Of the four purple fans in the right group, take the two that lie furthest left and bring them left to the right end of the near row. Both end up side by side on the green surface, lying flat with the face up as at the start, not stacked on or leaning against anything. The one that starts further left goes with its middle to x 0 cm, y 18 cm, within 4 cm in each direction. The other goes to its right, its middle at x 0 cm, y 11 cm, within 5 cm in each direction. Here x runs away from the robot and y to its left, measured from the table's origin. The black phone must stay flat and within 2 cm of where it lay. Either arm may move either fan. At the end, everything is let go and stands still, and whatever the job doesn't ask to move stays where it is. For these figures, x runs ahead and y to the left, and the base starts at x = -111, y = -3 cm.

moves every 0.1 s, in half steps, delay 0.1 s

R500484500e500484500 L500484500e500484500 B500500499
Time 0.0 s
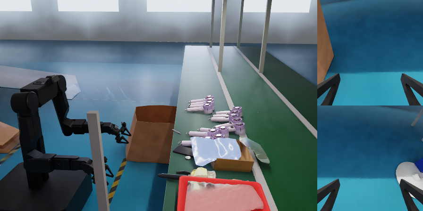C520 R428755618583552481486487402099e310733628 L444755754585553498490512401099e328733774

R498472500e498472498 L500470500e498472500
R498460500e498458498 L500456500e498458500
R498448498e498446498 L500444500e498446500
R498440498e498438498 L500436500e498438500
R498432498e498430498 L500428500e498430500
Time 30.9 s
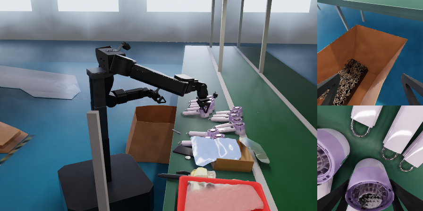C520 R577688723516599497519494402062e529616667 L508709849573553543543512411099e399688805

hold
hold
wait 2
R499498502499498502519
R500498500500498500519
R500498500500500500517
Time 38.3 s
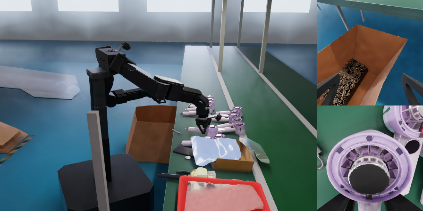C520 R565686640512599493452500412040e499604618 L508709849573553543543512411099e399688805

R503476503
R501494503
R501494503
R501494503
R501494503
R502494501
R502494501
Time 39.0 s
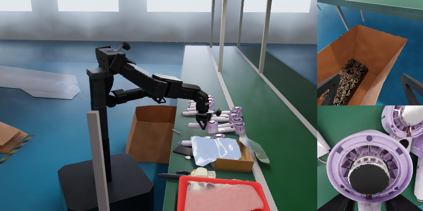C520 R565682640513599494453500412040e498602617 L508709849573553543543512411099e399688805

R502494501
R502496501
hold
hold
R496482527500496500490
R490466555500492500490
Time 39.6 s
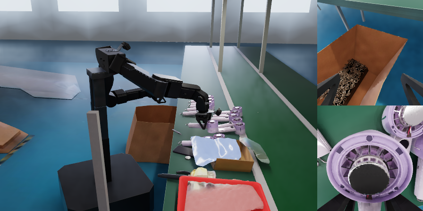C520 R565681641513599492453500412040e498602617 L508709849573553543543512411099e399688805

R492472600503484499490
R491488624504478500490
R488506640505476503490
R488506636502478501490
R489504629502478501490
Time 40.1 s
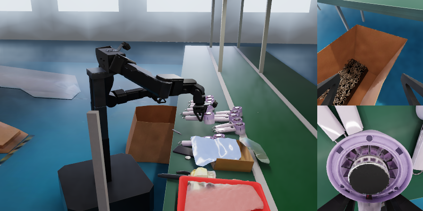C520 R562677663514599494463500407040e504604623 L508709849573553543543512411099e399688805

R489502629504478500490
R488504627503480499490
R489504625502480501490
R490520623502480501490
R491534615500482500490
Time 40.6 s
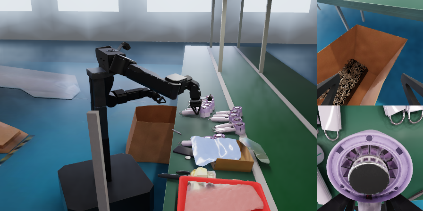C520 R560679693515599497478501402040e516611637 L508709849573553543543512411099e399688805

R490554575499490502490
R493568539498496504490
R497564501497502505490
R505544494
R507528494
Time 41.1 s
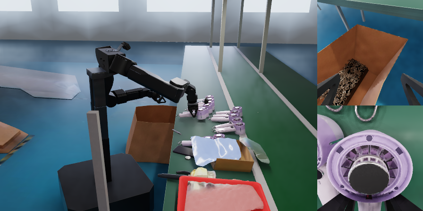C520 R558691707515599498487500401040e522619649 L508709849573553543543512411099e399688805

R504522502
R501518503
R502510501
R504504502
R502504501
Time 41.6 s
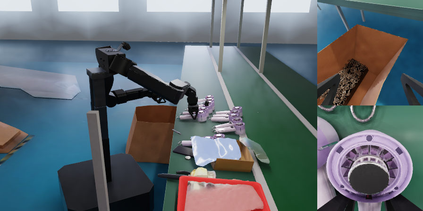C520 R558693707515599498487500401040e521622649 L508709849573553543543512411099e399688805

R502504501
R502504501
hold
hold
hold
hold
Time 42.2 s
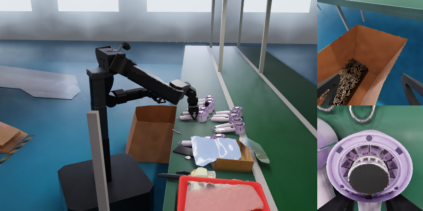C520 R559694707515599498486500401040e521622649 L508709849573553543543512411099e399688805

R500498500500500500516
R500498500500500500516
R500498500500500500515
hold
hold
hold
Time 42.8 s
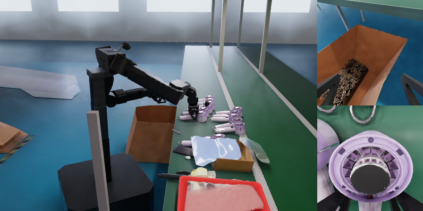C520 R559694707515599498486500401055e521621649 L508709849573553543543512411099e399688805

hold
R494470499
R488440501
R489398504
R486376498502494496500
R484396462502482496500
R481422436502472496500
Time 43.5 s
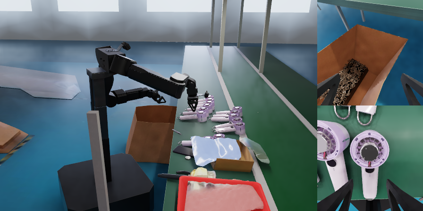C520 R557676707514599499488501401055e521611646 L508709849573553543543512411099e399688805

R481454416496480498500
R485468432496482498500
R488480473500488500500
R491490491
R491494500
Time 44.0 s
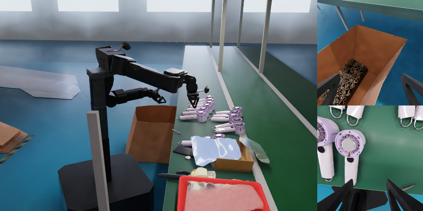C520 R555667693516599501501500400055e514600633 L509709849573553543543512411099e399688805

R491494500
R493494501
R493494501
R494496499
R496496498
R497498497
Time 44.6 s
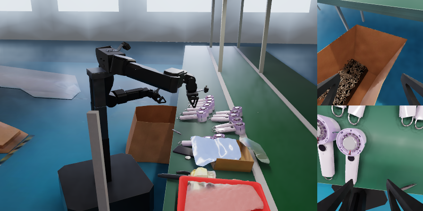C520 R554667693515599501503501400055e514600633 L509709848573553543543512411099e399688805

hold
hold
hold
hold
hold
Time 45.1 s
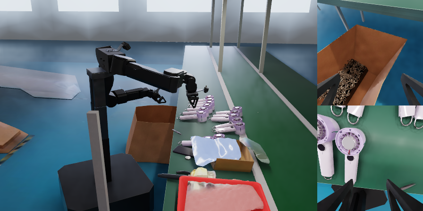C520 R554667693515599501502500400055e513600632 L509709848573553543543512411099e399688805

hold
hold
hold
hold
hold
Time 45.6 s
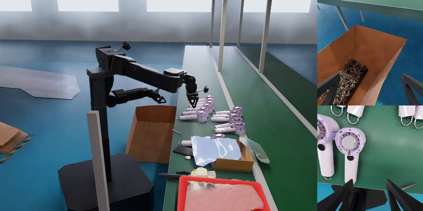C520 R554667693515599501502501400055e513600632 L509709848573553543543512411099e399688805

hold
hold
hold
hold
hold
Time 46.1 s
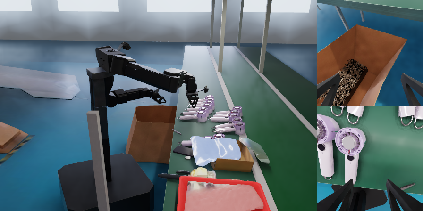C520 R554667693515599501502501400055e513600632 L509709848573553543543512411099e399688805

done
